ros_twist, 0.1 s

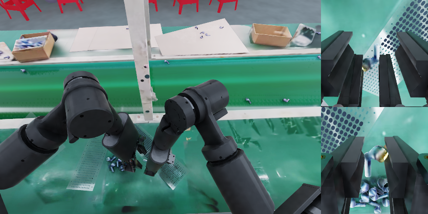R 465 -6 64, 4 19 -98, -98 22 0, 17. L 477 30 79, -5 -19 -98, 97 -22 -1, 37. Base. Camera 308 -45 613, 58 1 -81, 1 -100 -1

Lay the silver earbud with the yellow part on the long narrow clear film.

right_twist: {linear: {x: 0.013, y: 0.023, z: 0.064}, angular: {x: 0.02, y: -0.02, z: 0.00}}
right_gripper: {position: 0.013}
left_twist: {linear: {x: 0.000, y: 0.000, z: 0.000}, angular: {x: 0.00, y: 0.00, z: 0.00}}
left_gripper: {position: 0.040}
cmd_vel: {linear: {x: 0.000, y: 0.000}, angular: {z: 0.00}}
